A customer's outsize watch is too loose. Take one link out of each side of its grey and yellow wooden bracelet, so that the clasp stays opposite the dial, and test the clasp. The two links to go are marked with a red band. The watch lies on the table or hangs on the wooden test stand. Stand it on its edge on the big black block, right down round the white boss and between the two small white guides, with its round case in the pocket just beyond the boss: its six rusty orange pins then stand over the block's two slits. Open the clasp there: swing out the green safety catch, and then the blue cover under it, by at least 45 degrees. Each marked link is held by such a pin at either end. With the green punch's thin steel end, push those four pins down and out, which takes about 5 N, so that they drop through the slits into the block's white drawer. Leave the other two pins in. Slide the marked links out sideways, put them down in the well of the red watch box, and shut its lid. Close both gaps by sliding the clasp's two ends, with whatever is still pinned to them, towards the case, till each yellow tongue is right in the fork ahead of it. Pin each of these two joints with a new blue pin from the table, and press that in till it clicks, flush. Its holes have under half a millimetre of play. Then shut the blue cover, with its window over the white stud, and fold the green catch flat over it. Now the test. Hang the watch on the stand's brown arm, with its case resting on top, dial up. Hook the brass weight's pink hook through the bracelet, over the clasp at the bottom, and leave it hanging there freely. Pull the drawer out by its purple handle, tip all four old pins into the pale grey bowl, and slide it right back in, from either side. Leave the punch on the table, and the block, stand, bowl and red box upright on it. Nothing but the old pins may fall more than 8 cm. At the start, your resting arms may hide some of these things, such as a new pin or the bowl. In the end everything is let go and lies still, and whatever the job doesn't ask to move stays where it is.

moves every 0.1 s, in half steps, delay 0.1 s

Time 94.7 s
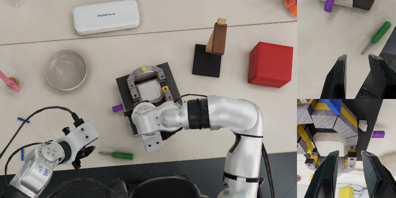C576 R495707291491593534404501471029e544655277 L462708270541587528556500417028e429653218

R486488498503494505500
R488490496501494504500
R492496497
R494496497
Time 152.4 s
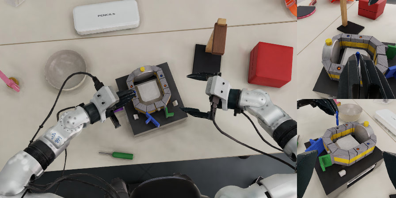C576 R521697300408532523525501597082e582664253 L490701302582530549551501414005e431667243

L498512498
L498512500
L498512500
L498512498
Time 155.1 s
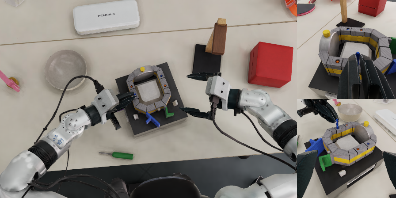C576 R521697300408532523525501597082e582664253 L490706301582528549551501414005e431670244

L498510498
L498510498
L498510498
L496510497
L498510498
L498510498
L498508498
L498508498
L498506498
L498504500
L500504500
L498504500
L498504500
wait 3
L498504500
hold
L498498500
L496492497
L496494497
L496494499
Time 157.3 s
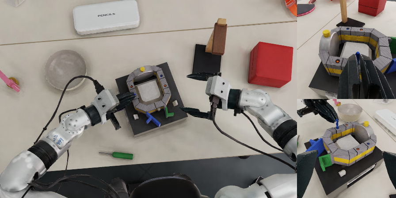C576 R521697300408532523525501597082e582664253 L490706301582529549551501414005e431670244

L498494502
L498494502
L498494502
L498494502
L498494502
L500494502
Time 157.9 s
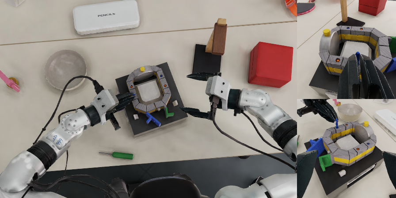C576 R521697300408532523525501597082e582664253 L489706301582530549552501414005e431670244

L500496502
L500496502
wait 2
L500496500
L500494500
L500494500
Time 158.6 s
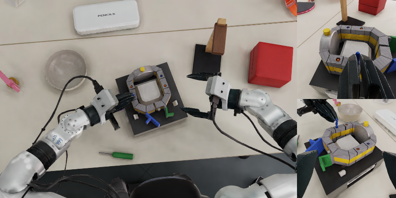C576 R521697300408532523525501597082e582664253 L489706301581531549552500414005e431669244

L500494500
L500496502
L502496502
L500496502
L500496500
L498496500
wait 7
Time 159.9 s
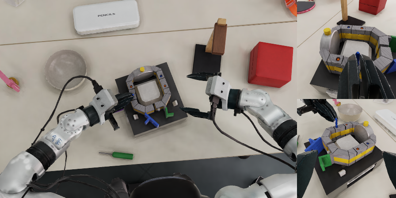C576 R521697300408532523525501597082e582664253 L489706301581531549552500415005e431669243

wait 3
L500500500502500498514
L500500500502500498512
L500500500502500500508
hold
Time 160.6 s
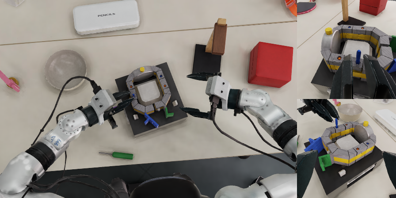C576 R521697300408532523525501597082e582664253 L488705301581530550552500415015e431669243

hold
L504500499
L493488493500502500517
L480476487500500500517
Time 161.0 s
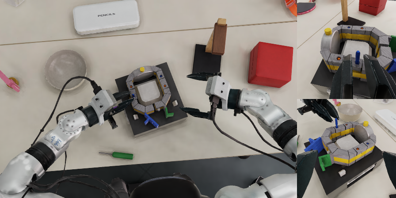C576 R521697300408532523525501597082e582664253 L488705301581530550552501415022e431668243

L486480488509518523509
L501490494516536545500
L506502497521546564500
L500512498521546569500
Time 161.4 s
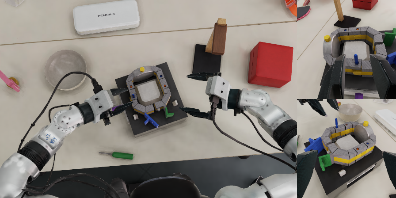C576 R521697300408532523525501597082e582664253 L488701299582543539534519408031e431664243

L498512500523546570500
L496512501523544570500
L492512503523544570500
L492514503523544570500
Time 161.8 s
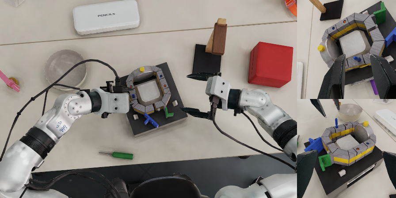C576 R521697300408532523525501597082e582664253 L489701299568570524493539408031e435658249

L491512505523544570500
L491508505523544570500
L491506507523544570500e534482533
L489506509525544568500e536484531
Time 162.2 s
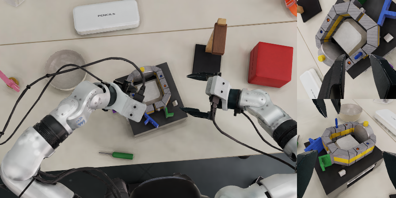C576 R521697300408532523525501597082e582664253 L490702299540590518450539423031e441653255

L492500511527544566500
L494494511529546567500
L493502507525546570500
L493502509525546570500
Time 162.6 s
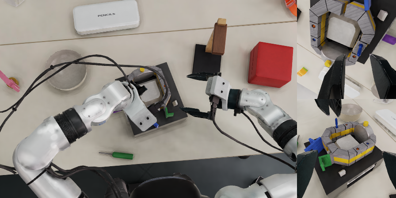C576 R521697300408532523525501597082e582664253 L491701300509596527417522449031e448650260

L491518507521536555500
L489536509515524540500
L489530507509510521500
L491514507505502509500
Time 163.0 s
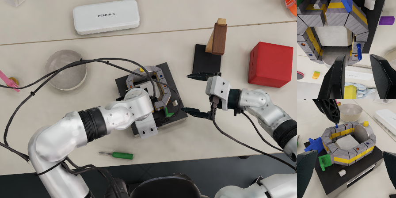C576 R521697300408532523525501597082e582664253 L491705300490593535405502468031e455648263

L491502505
L495502505
L495502503
L495502503
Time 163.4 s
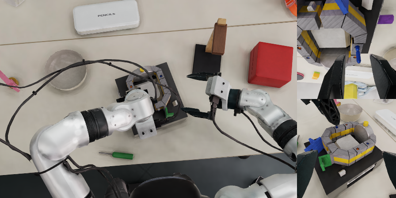C576 R521697300408532523525501597082e582664253 L490706300490593536405502468031e455648263

L497502504
L497502504
hold
hold
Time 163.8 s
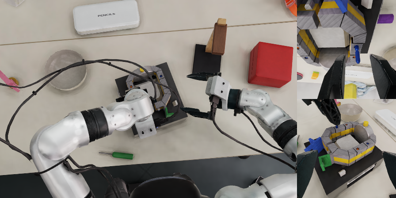C576 R521697300408532523525501597082e582664253 L490706300489593536406502467031e455649264

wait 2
L500520502498500500500
L497540504496498499500
L499546504
L501540506
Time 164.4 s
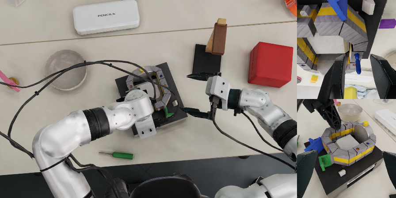C576 R521697300408532523525501597082e582664253 L490712300489593534406501467031e456651265

L501522504
L499506504
L500498502500500500492
L500498500500500500492
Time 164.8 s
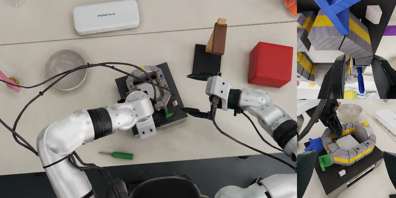C576 R521697300408532523525501597082e582664253 L490714301489593534406501466029e456653266

L500500500500500500484
L502500498500502500485
L502500498500502500487
L500500498500502500489
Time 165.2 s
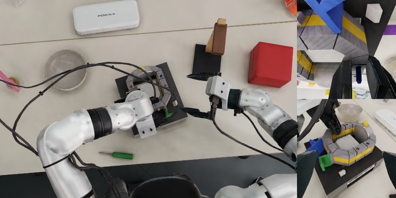C576 R521697300408532523525501597082e582664253 L490714301489593534406501466016e456653266

L500500500500500500493
L500500500500500502493
L500500500500500502493
hold
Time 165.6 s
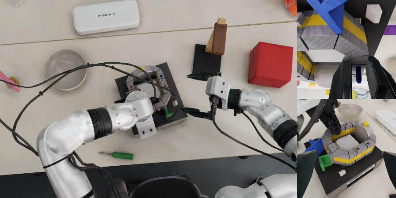C576 R521697300408532523525501597082e582664253 L490714301489593535406501467016e457653266

hold
hold
L500500500500500500514
L500500500500500500512
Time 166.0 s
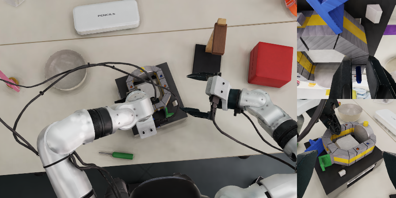C576 R521697300408532523525501597082e582664253 L490714301489593535406501467019e457653266

L500500500500500500508
hold
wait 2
L500480500
L500462500
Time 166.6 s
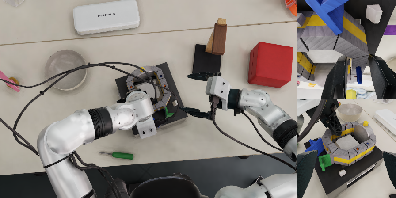C576 R521697300408532523525501597082e582664253 L490714301489593535406501467027e457652265

L502440500
L504430499
L505452497489480474473
L505480497481462451473
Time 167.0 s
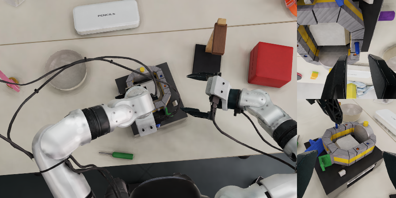C576 R521697300408532523525501597082e582664253 L490703301490594534407503464015e454649263

L506496497477448436486
L512496500477446432500
L514494500477446432500
L514492502477446432500
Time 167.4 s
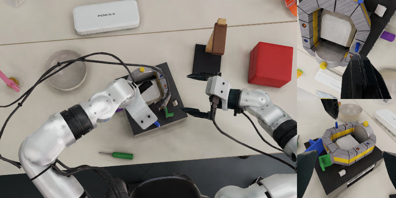C576 R521697300408532523525501597082e582664253 L489704301518596520430527434000e447652260

L516490502477446432500
L514488504479444432500
L514486504479444431500e461542472
L514486502479446431500e464544471
